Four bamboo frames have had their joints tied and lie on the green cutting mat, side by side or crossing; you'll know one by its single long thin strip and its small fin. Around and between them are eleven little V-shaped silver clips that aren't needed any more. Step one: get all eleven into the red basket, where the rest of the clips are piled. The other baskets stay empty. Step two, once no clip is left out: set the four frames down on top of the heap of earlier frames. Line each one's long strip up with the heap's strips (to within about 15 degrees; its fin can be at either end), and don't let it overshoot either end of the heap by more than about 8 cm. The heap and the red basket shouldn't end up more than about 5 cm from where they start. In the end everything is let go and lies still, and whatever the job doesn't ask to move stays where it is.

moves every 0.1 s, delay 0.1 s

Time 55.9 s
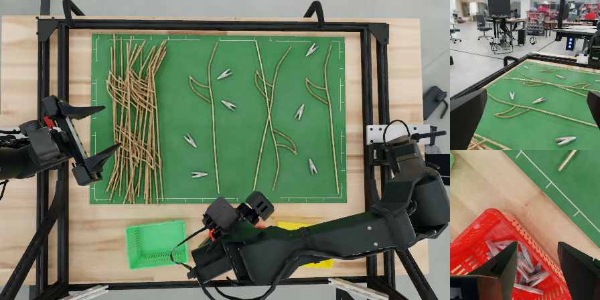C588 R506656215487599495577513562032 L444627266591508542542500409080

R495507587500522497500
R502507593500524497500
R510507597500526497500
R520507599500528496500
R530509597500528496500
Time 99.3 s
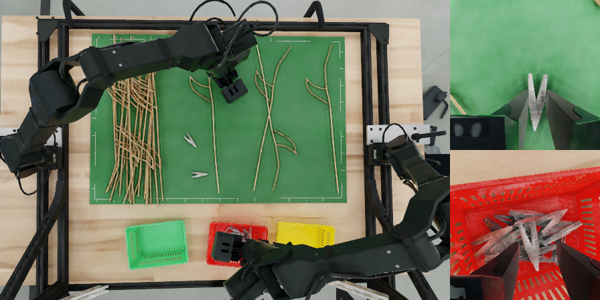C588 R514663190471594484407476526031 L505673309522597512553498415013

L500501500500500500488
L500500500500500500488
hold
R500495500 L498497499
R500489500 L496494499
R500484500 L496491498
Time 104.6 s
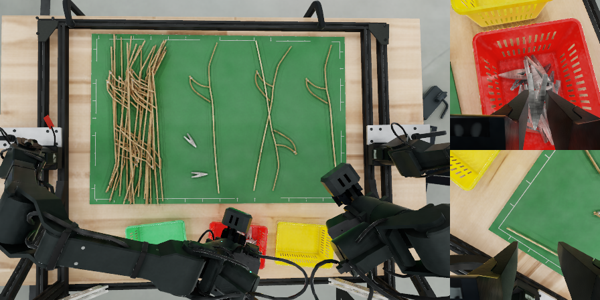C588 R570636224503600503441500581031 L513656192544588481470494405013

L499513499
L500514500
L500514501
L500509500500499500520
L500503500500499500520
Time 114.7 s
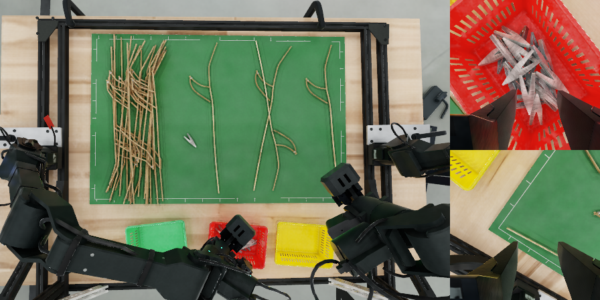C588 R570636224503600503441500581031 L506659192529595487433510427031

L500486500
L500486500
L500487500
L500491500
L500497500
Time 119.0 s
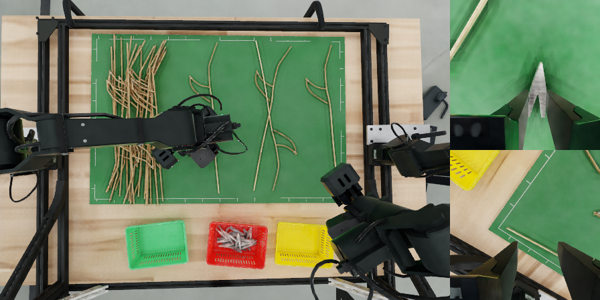C588 R570636224503600503441500581031 L479670262495600500425496434013

L501485500
L501484500
L501490500
L501496500
hold
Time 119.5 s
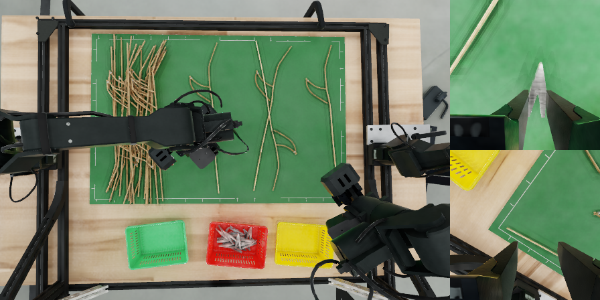C588 R570636224503600503441500581031 L479665262495600500425496434013

hold
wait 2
L507499493500503498490
L527496473501511492490
L549491444502521484490
L562485413501530478490
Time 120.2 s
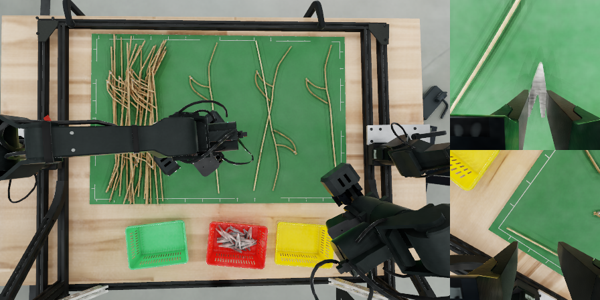C588 R570636224503600503441500581031 L489664252506600501416505446013

L561479390499535475490
L550474377498535474490
L532472377497532476490
L516475395496526481490
L506482433497516488490
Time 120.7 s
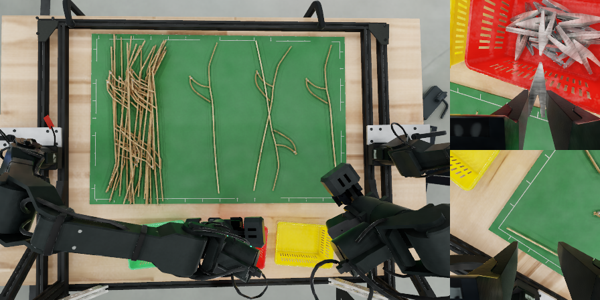C588 R570636224503600503441500581032 L511654196541589483409541496013

L503492474499506495490
L501499496
hold
hold
hold
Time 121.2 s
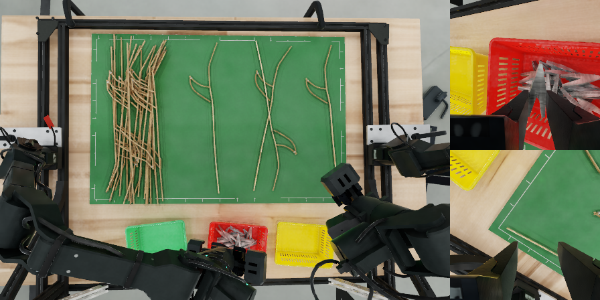C588 R570636224503600503441500581032 L512652189544588480411545501013

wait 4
L501504500
L501509500
L500512501
L499514500
L500513500
L500512500
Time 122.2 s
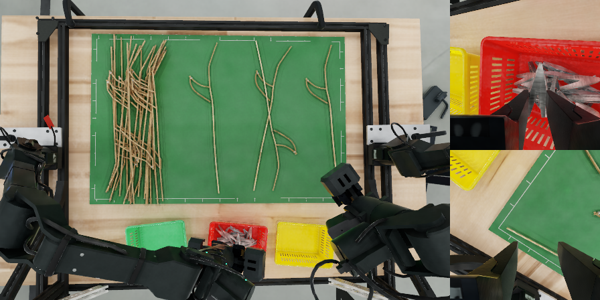C588 R570636224503600503441500581032 L512657189544588480411545501013

L499512500
L500513500
L500508500500501500518
L500503500500501500518
L499501499500500500514
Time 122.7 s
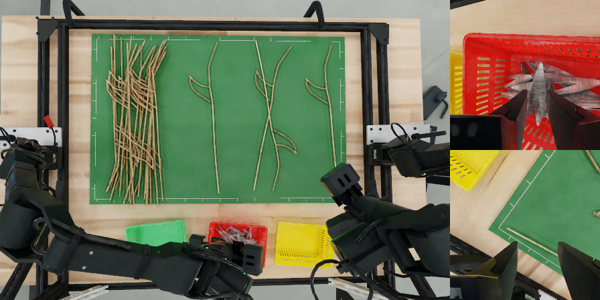C588 R570636224503600503441500581032 L512661190544588480411545501028

hold
hold
hold
hold
L500495501
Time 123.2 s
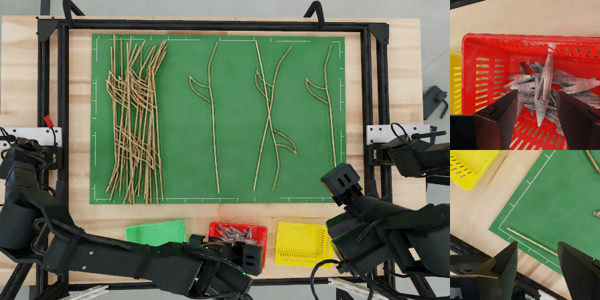C588 R570636224503600503441500581032 L512662189544588480411545501029

L501491500
L501487500
L500488500
L500488500
L500488500
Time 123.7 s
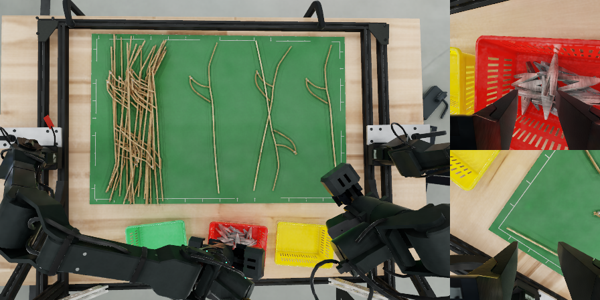C588 R570636224503600503441500581032 L512656189544588480411545501029

L500488500
L500488500
L500488500
L500488500
L501492500
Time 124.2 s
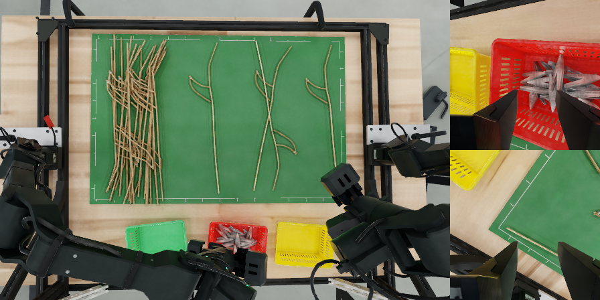C588 R570636224503600503441500581032 L512650189544588480411545501029

L501497500
hold
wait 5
L502502508501500500500
L507508531504498502500
L511515561508496505500
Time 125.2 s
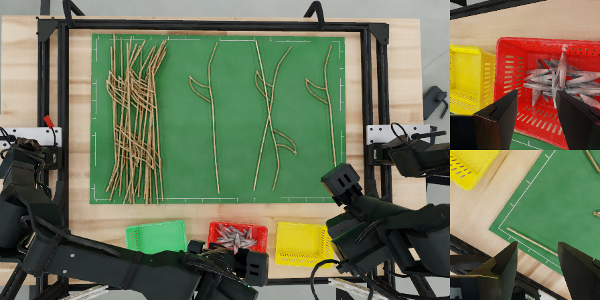C588 R570636224503600503441500581032 L513651193544588482410544501029

L511518588511495508500
L504522607511495512500
L495523617510495514500
L483522618509495515500
L473521612507495515500
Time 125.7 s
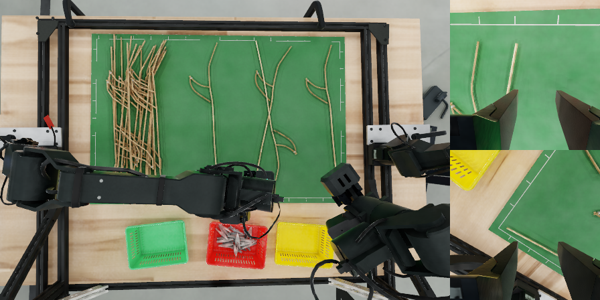C588 R570636224503600503441500581032 L512660246525597500403525498029

L466518599504495515500
L464514581501496513500
L468510559500498510500
L480505534499499506500
L492502513
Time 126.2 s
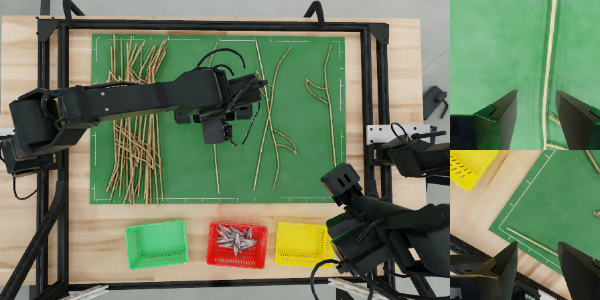C588 R570636224503600503441500581032 L496666283505600503400506493029

hold
hold
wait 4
L500505499501500500494
L501511497500501500494
L501508498
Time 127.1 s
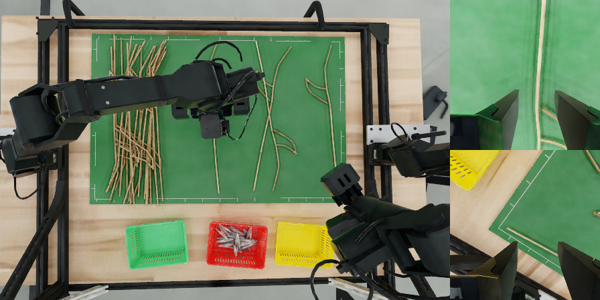C588 R570636224503600503441500581032 L496668282505600503400505494024

L500508499
L500509500
L499509500
L499508500
L500508500
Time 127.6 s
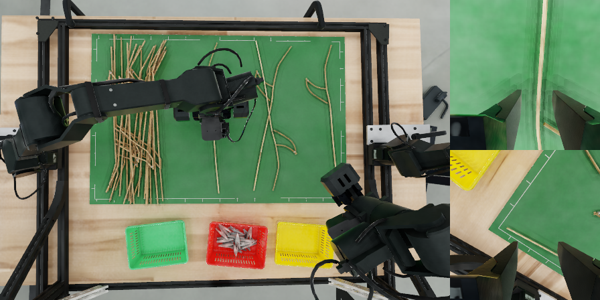C588 R570636224503600503441500581032 L496671282505600503400505494024

L500509500
L500506500
L499502500500500500476
L499502501501500500476
L499502500500500500488
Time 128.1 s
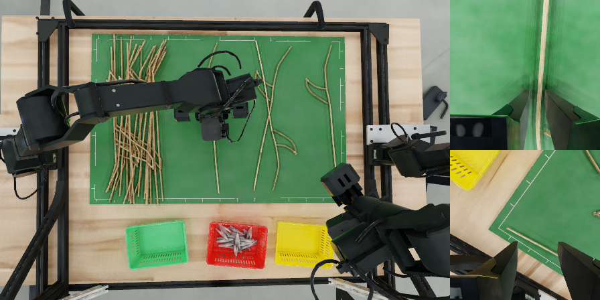C588 R570636224503600503441500581032 L496673282506600503400506494004

hold
L499502500
hold
L500497500
L500492500
L500489500
L501487501
L501487501
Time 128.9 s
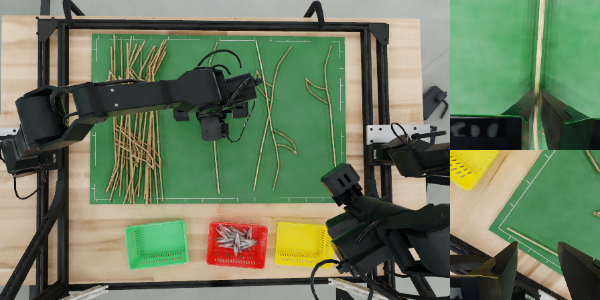C588 R570636224503600503441500581032 L496671282505600503400505494004

L501487501
L501491500
L501495500
L500498500
L500498500
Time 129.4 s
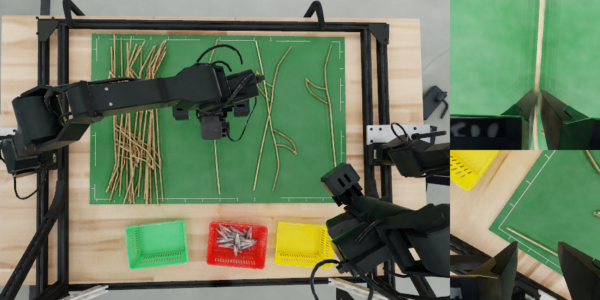C588 R570636224503600503441500581032 L496668282505600503400505494004

hold
hold
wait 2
L497498500
L490495502
L479491504500501500497
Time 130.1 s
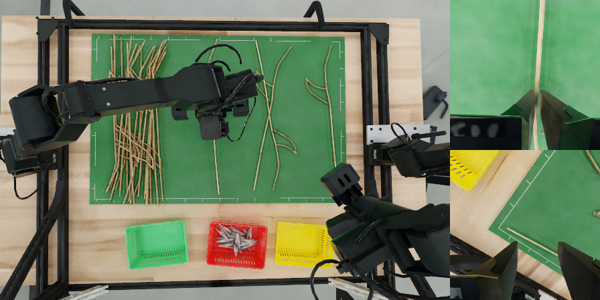C588 R570636224503600503441500581032 L495667282505600503400505494004

L469487506
L460485504500502500497
L453486503
L448488501500502500497
L447491499
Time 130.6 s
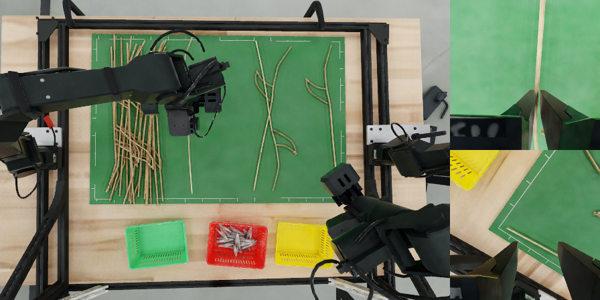C588 R570636224503600503441500581032 L474659284505600502400506497004

L448495496500502500497
L451499495
L458502494
L468502494500501500497
L481502496
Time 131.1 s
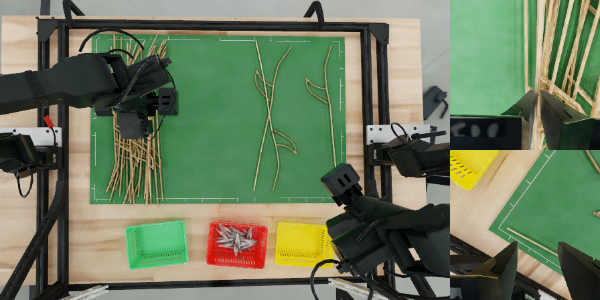C588 R570636224503600503441500581032 L452658281506600502400506498004

L493500499
hold
hold
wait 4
R500500500501502500500
R496502501500506500500
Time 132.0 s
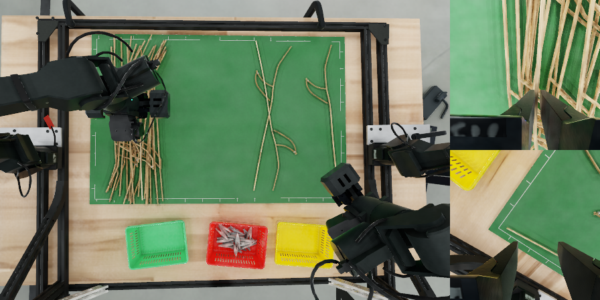C588 R570636224503600503441500581032 L450658280506600502400506499004

R490505504500512500500
R486508506500518500500
R482510508500523500500
R479513511500528500500
R477515514500532500500
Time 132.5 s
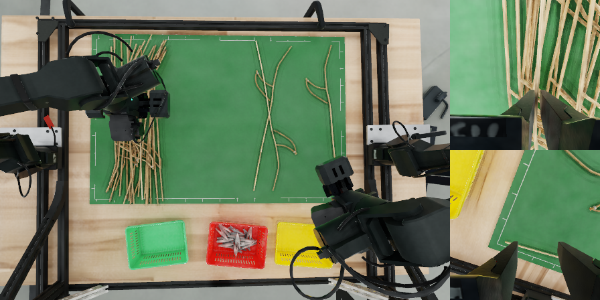C588 R563640228503600502470499595032 L450658280506600502400506499004

R476516516500535500500
R475518520500538499500
R475520523500539499500
R476521526500540500500
R477522527500540500500
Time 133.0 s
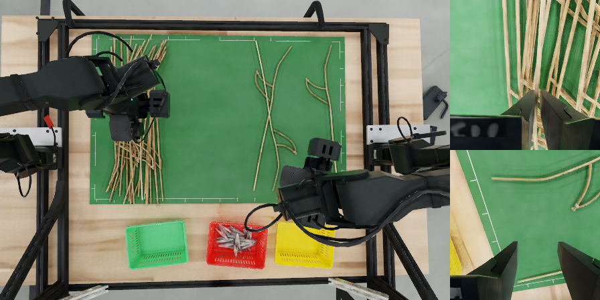C588 R551649238504600501535498594032 L450658280506600502400506499004

R479522529500540500500
R482522530500538500500
R485521530500536500500
R489520529500534499500
R491518526500530499500
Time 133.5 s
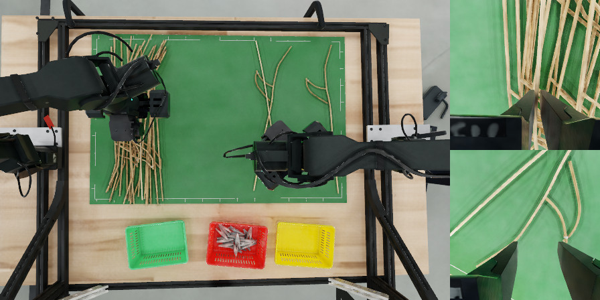C588 R542660253504600499584497553032 L450658280506600502400506499004

R493516523500526500500
R495513519500521500500
R497510514500515500500
R498506508501509499500
R499503503500504500500
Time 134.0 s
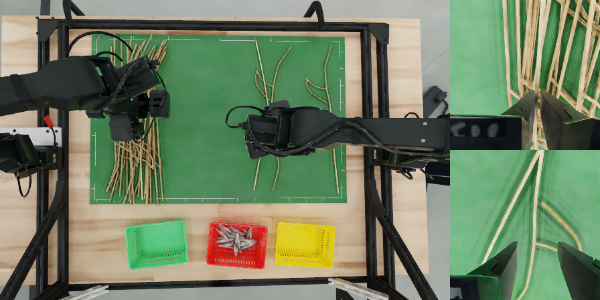C588 R540666261504600499597497523032 L450658280506600502400506499004

hold
hold
hold
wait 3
R500505500500499499492 L501503500500501499497
R498510501501498500492 L501505500
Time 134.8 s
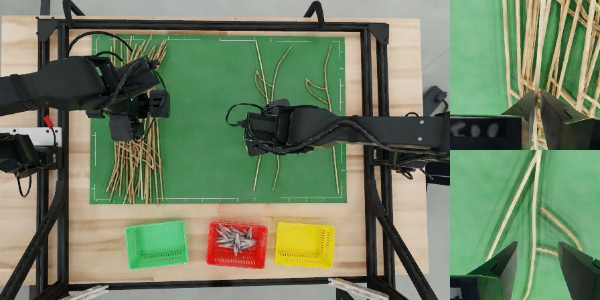C588 R540667261504600499597497523029 L450658280506600502400506499004

R499513501500498500495 L500507500
R499513500 L500507499
R500509500 L500505499
R500507500 L500504500
R501508500 L499504500
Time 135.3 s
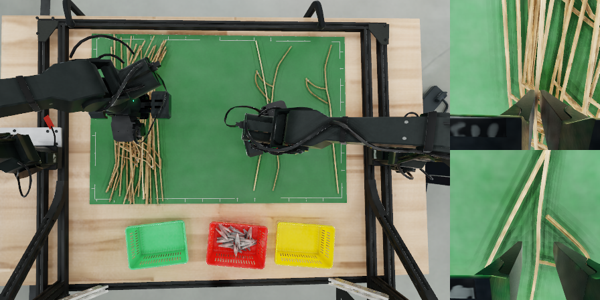C588 R539672262504600499597497525024 L451660280507600502400507500004

R501509500 L499505500
R501506500500500499476 L500503500500500501514
R500502500500500499476 L499502500500500501510
R501501500500500499487 L499501500500500500507
hold
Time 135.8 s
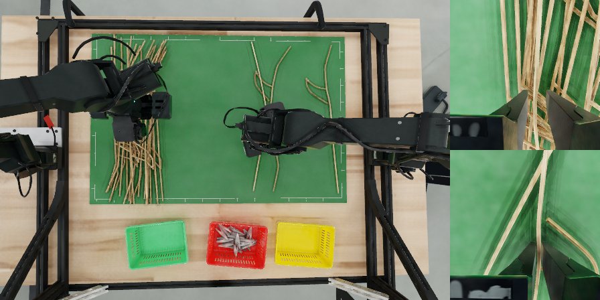C588 R539674261503600499597498525004 L450662280507600502400507500014

R501502500
R501502501
R501497501 L500496500
R501492500 L500491500
R501490500 L500488500500500500516
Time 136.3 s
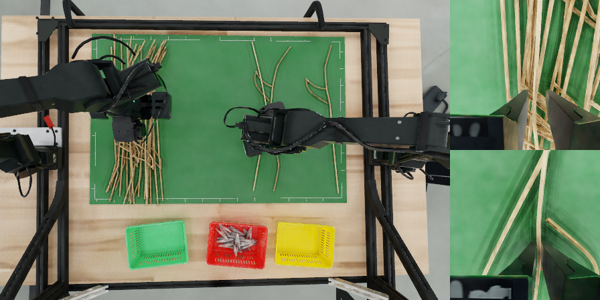C588 R540673262505600499597496525004 L451660280507600502400507500014

R498488500 L501487500500500500516
R498488500 L501487500500500500510
R498488500 L500488500
R499493500 L500492500
R499497500 L500497501
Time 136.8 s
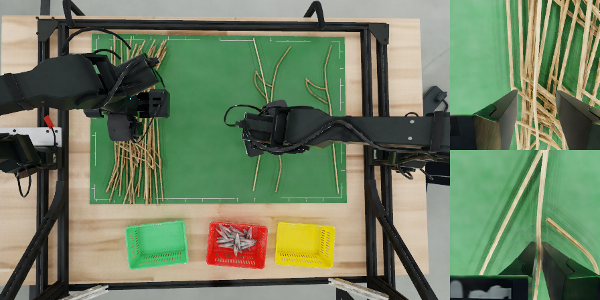C588 R540668261505600499597495525004 L450655280506600501400506500029

hold
R498499500
R498498500
hold
hold
hold
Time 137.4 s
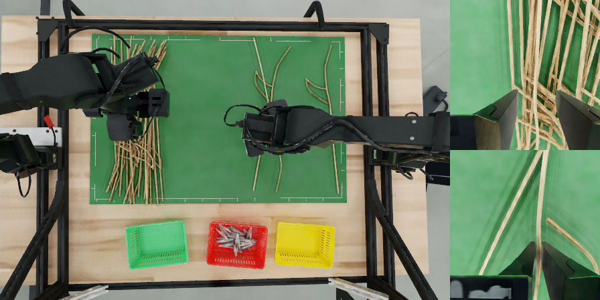C588 R539668262504600499597496525004 L450654280506600501400506500029

hold
R496499499500501501497
R484498497501503501497
R469495493501505502497
R457495488500507502497
R451495485500508503497
R450496481500508503497
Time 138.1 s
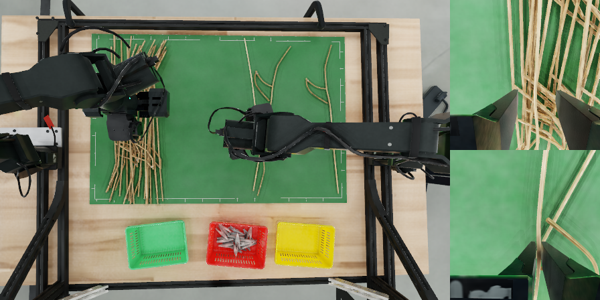C588 R523666257501600500599499516004 L450654280506600501400506500029

R453498480500508503497
R460500479499508502497
R469502483500507502497
R481502489500504501497
R492501495
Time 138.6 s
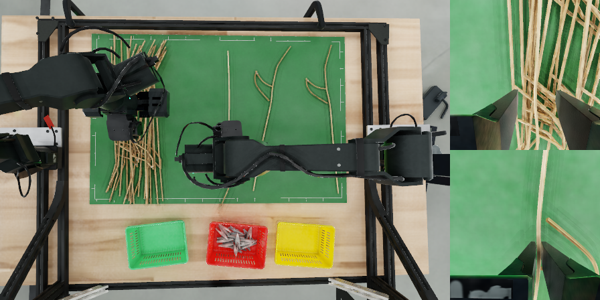C588 R505667248497600500600503504004 L450654280506600501400506500029

hold
hold
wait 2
R501505501
R501510501
R501510500
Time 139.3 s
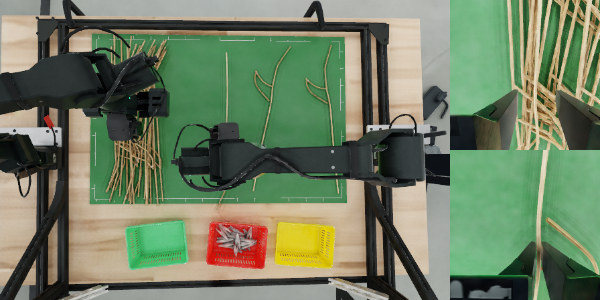C588 R505669248497600500600503504004 L450654280506600501400506500029

R501508500
R501508501
R501509500
R501507500
R500503500500499500527
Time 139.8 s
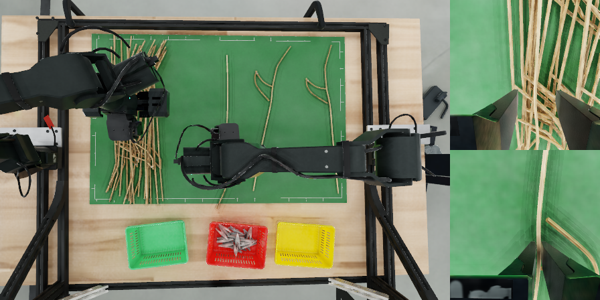C588 R506672248497600500600503504004 L450654280506600501400506500029

R500501500500499500527
R501501500500500500520
R501501500
hold
hold
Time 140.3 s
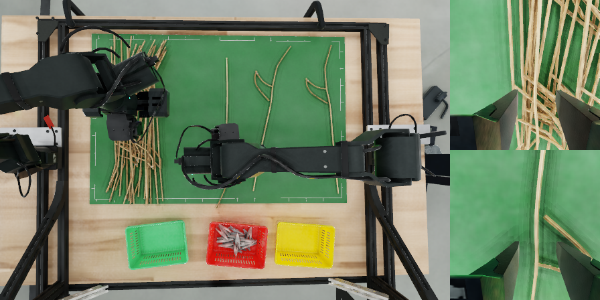C588 R506673248497600500600503505029 L450654280506600501400506500029

hold
R500495500
R500491500
R500488500
R500488500
R501488500
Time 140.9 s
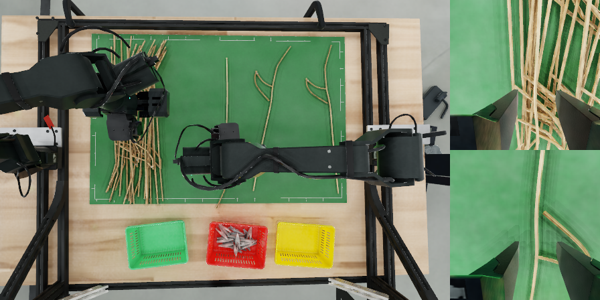C588 R506669248497600500600503505029 L450654280506600501400506500029

R500488500
R499493500
hold
hold
hold
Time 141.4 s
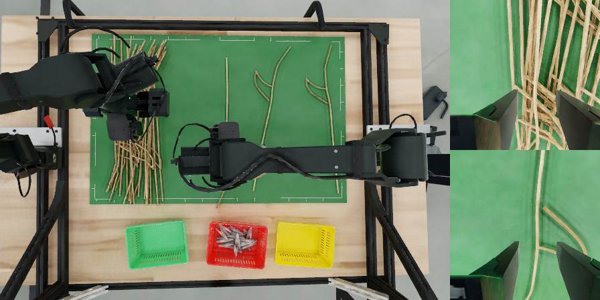C588 R505666248497600500600503505029 L450654280506600501400506500029

hold
R504501508
R511500531500503499500
R523501558500506497500
R536501576500507497500
R550502582500508497500
R558502576499508497500
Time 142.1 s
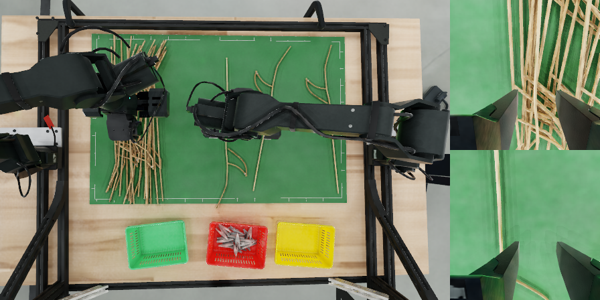C588 R519666276501600500600499495029 L450654280506600501400506500029

R558502563499507498500
R550502545499506498500
R533502525499504499500
R513500509
R502500502
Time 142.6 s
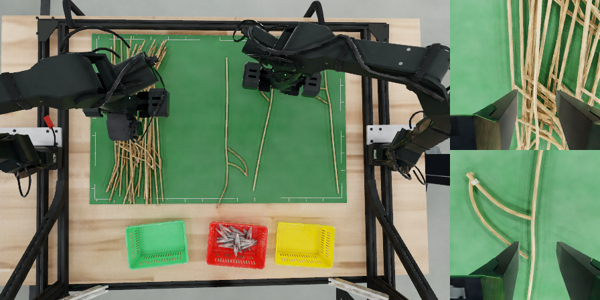C588 R539667296504600497599496486029 L450654280506600501400506500029

hold
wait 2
L503500500
L512499500
L524497499
L536497498
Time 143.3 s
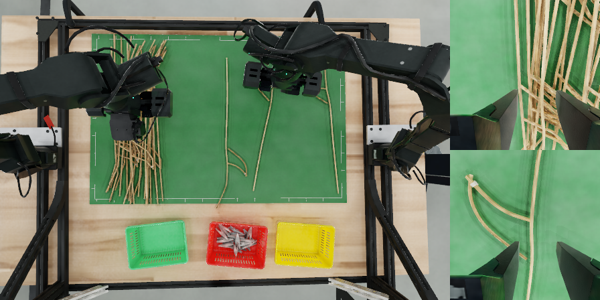C588 R539667296504600497599496486029 L455654280507600501400507501029

L545498496500500499500
L551500493
L555504488
L557508484500500499500
L556511480
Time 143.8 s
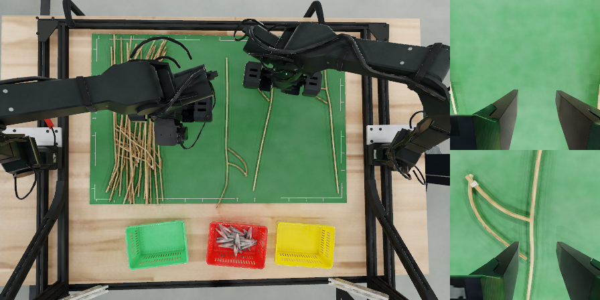C588 R539667296503600497599496486029 L481656276508600502400508501029

L553513476500501499500
L546515475
L539516475500500499500
L532515478
L523512483
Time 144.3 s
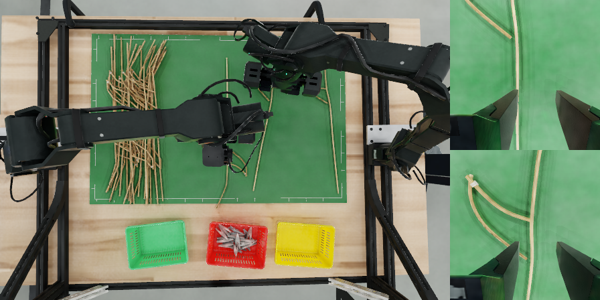C588 R539667296503600497599496486029 L503664264509600502400509502029

L513508489
L505504495
hold
hold
hold
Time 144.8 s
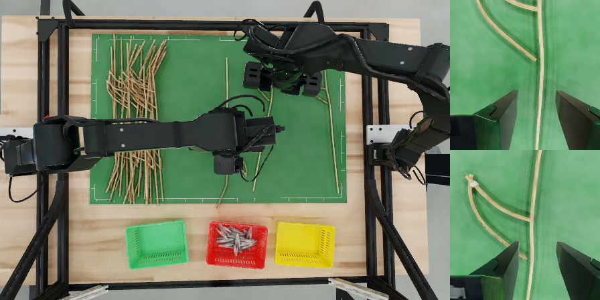C588 R539667296503600497599496486029 L506666262509600502400509502029

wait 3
R499505500501499500494 L500504502500501499494
R497510500501497499494 L499509505500500499494
R498513500 L498514504
R499514500 L499514503
R500508501 L500508501
R501508501 L500508500
